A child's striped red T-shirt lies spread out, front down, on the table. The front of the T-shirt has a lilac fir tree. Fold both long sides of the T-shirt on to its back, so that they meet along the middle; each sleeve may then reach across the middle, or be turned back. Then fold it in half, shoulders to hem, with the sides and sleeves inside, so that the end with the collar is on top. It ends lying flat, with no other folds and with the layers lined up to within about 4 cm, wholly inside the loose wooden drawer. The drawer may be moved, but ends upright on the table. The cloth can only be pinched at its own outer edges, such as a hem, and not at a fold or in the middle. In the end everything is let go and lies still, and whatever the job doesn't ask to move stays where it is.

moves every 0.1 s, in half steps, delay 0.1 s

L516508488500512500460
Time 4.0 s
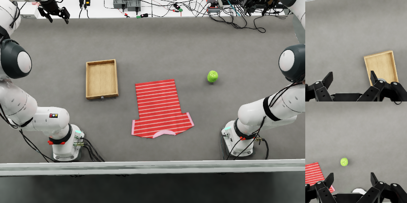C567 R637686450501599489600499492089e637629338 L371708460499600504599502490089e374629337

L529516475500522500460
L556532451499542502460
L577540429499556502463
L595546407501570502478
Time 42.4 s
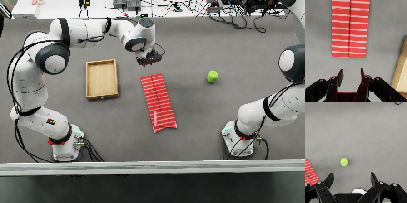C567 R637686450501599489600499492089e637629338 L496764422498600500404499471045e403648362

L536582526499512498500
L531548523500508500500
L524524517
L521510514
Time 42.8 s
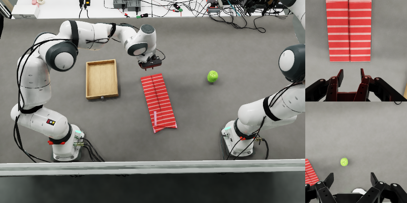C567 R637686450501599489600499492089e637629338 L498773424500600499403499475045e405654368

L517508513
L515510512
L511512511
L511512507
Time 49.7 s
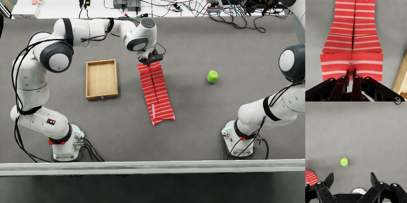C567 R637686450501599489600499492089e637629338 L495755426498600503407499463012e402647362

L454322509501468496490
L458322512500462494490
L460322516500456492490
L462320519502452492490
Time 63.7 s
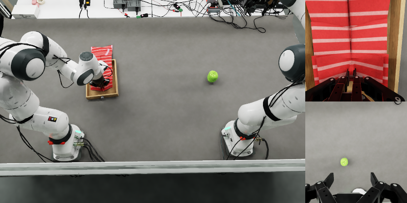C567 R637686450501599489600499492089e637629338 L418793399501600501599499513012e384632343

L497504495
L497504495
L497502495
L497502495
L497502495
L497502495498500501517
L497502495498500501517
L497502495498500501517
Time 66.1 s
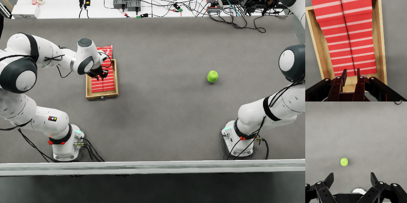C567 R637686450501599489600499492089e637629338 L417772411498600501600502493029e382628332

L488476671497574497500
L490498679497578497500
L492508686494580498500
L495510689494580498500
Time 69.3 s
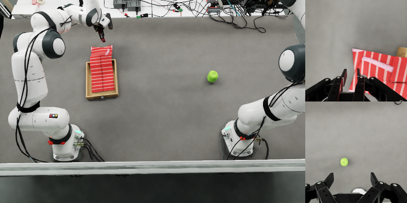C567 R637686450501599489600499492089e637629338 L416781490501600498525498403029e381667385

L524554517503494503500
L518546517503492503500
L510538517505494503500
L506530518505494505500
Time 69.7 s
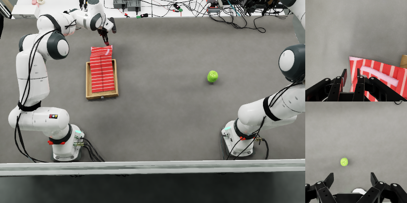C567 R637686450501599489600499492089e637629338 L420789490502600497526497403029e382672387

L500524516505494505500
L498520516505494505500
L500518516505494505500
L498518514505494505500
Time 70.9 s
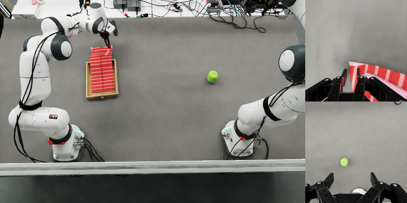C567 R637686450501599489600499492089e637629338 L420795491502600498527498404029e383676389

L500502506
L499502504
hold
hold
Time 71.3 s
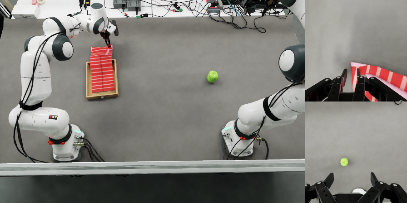C567 R637686450501599489600499492089e637629338 L420795492500600500528500404029e384676389

hold
hold
hold
hold
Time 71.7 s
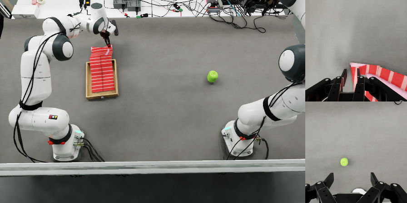C567 R637686450501599489600499492089e637629338 L420795492500600500528500404029e384676389

L499500498498500499472
L499500498498500499472
L499500498498500499473
L499502498498500499485
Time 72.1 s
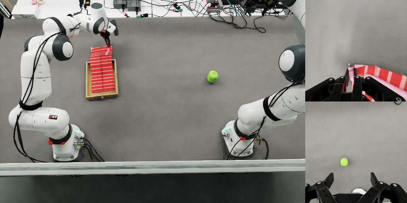C567 R637686450501599489600499492089e637629338 L420795492500600500528500404012e384676389

L499502498498500499489
L499502498498500499489
L499502498498500499489
hold
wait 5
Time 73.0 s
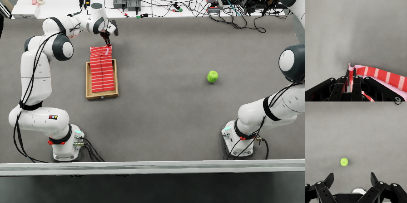C567 R637686450501599489600499492089e637629338 L420795492500600500528500404012e384676389

hold
hold
L503482497504502501490
L505462495506502502490
L506426491511504505490
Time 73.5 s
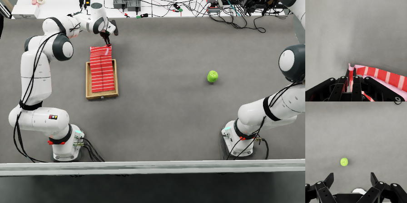C567 R637686450501599489600499492089e637629338 L420795492500600500528500404012e384675389

L510392486518506509490
L512358472524508512490
L512338454527508515490
L512334433527506515490
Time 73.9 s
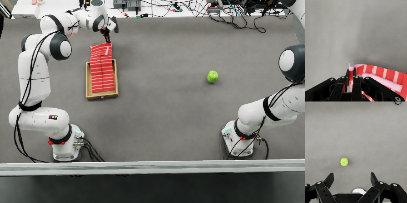C567 R637686450501599489600499492089e637629338 L422782493497600507525508403012e385667384

L507338419527506515490
L507350405527506515490
L507362396527506515490
L510378383529504516490
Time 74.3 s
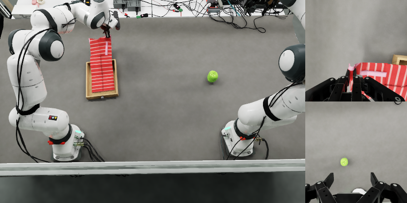C567 R637686450501599489600499492089e637629338 L426761485491598519520520404012e386650371

L515390374529504516490
L517408360529506516490
L519420352527506513490
L516438345527506513490
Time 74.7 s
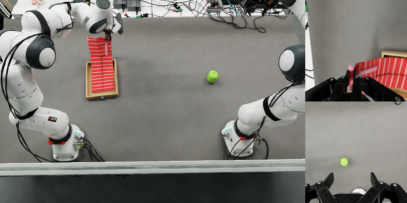C567 R637686450501599489600499492089e637629338 L432748469484594530514532406012e387638354

L515450343528506512490
L512468340528506512490
L510484339528506510490
L507502340527506509490
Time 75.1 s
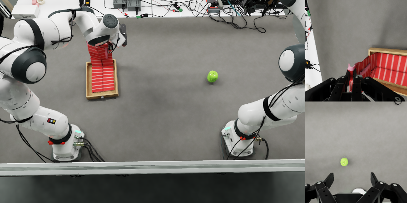C567 R637686450501599489600499492089e637629338 L436745449477588541508544411012e387631339

L504518344523508508490
L498536351515508504490
L494548358510508503490
L490566375506508500490
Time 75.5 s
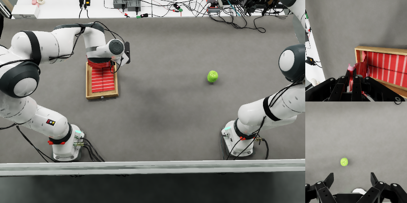C567 R637686450501599489600499492089e637629338 L438752428474584548503551414012e386628329

L488578389506508500490
L486586412504506499490
L487592426502506499490
L492590444501506498490
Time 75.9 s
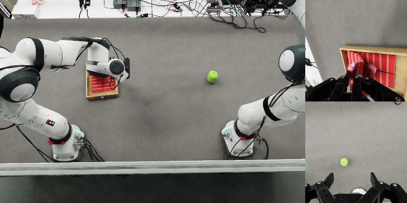C567 R637686450501599489600499492089e637629338 L436762416473582551499553415012e387628328

L498590454499504498490
L501576465497504495490
L504562470497504495490
L506536479
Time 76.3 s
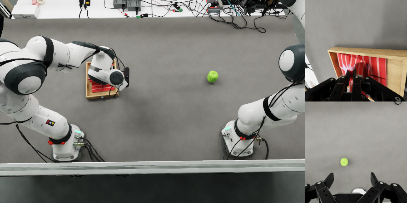C567 R637686450501599489600499492089e637629338 L435776410473582551496552415012e390630335

L506516487
L506502491
L506498491
L506496491
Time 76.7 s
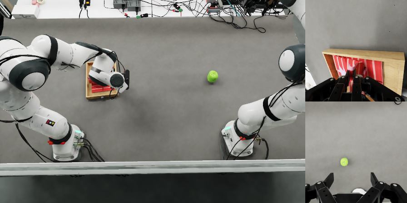C567 R637686450501599489600499492089e637629338 L435778409473582551496552414012e392631337

L506498491
L502498492
L498496491
L496496493
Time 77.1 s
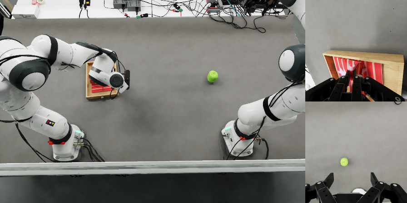C567 R637686450501599489600499492089e637629338 L436779409476582551497552415012e392631337

L494496492
L493494494
L495494497
L496492499
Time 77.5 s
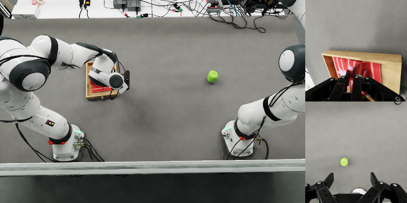C567 R637686450501599489600499492089e637629338 L436779408476583551497552414012e392631337

L498492501
L499494502
hold
hold
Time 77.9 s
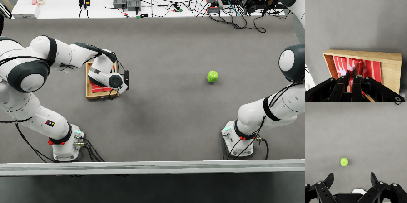C567 R637686450501599489600499492089e637629338 L436778408476582551497552415012e391631336

hold
hold
hold
hold
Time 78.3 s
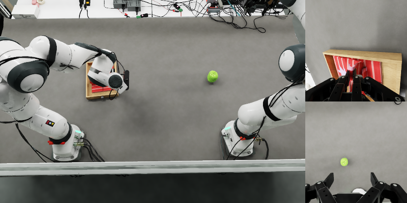C567 R637686450501599489600499492089e637629338 L436778408476582551497552415012e391630336

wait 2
L500502500500500500540
L500502500500500500540
L500502500500500500540
L500502500500500500537
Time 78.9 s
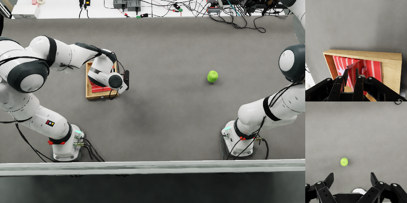C567 R637686450501599489600499492089e637629338 L436778408476582551497552415035e391630336

L500502500500500500525
L500502500500500500512
hold
hold
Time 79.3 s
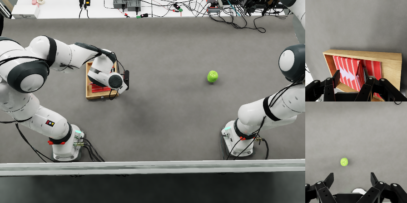C567 R637686450501599489600499492089e637629338 L436778408476582551497552415060e391630336

hold
hold
hold
hold
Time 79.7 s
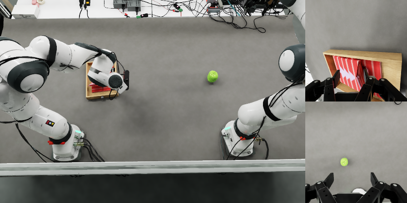C567 R637686450501599489600499492089e637629338 L436778408476582552497552415060e391630336

hold
L500482500
L500460500
L487424503492498498500
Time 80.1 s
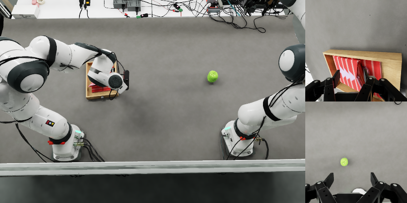C567 R637686450501599489600499492089e637629338 L436778408476582552497553415060e390630334

L476392506487498494500
L440374515475498485500
L407372523465496476500
L375392527454494471500
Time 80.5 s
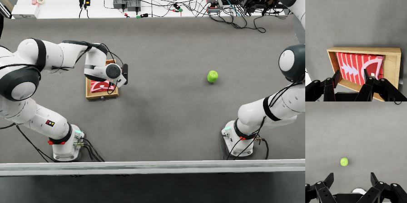C567 R637686450501599489600499492089e637629338 L432765410478589541501542409060e384627324

L360414527445492465500e410492418
L370438521443494464500e426498458
L384454515443494464500
L419466510453498473500
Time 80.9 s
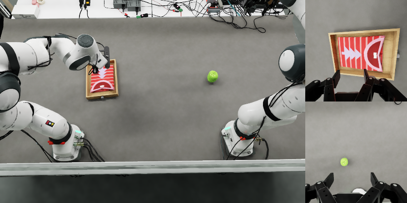C567 R637686450501599489600499492089e637629338 L413755415489597519511520403060e374626314

L452472510464500478500
L493480504477502486500
L514488502484504490500
L523496500489504493500
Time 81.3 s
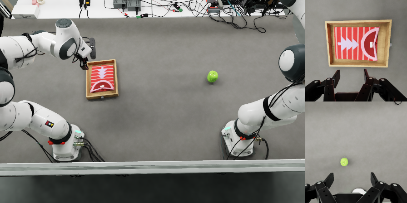C567 R637686450501599489600499492089e637629338 L401751417498600503514504401060e370626314

L521498499491504494500
L518500503493504496500
L515500504493502496500
L513500506493502496500
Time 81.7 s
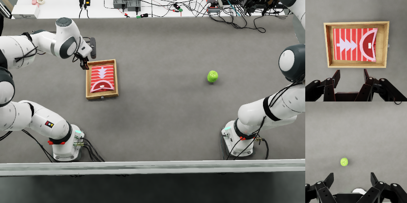C567 R637686450501599489600499492089e637629338 L403750416499600502514502401060e370626315

L509500504
L505500503
L501500502
hold
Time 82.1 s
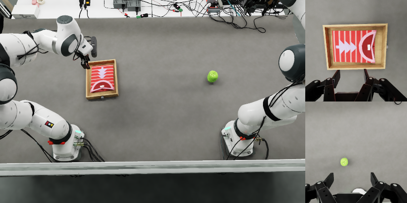C567 R637686450501599489600499492089e637629338 L404751417500600499513499401060e371626317

hold
L499498496
L499498496
L499498496
L499498496
L499498498
L499498496
L499498496
L499498496
L499498496
L499498496
L499498496
L499498496
L499498496
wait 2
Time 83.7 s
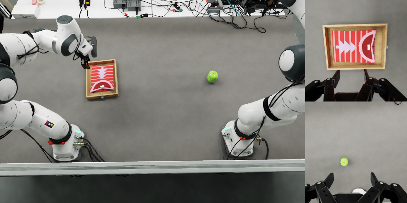C567 R637686450501599489600499492089e637629338 L404750417500600499513499401060e371626317

hold
hold
hold
hold
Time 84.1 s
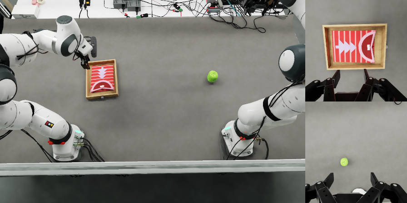C567 R637686450501599489600499492089e637629338 L404750416500600499513499401060e371626317

done
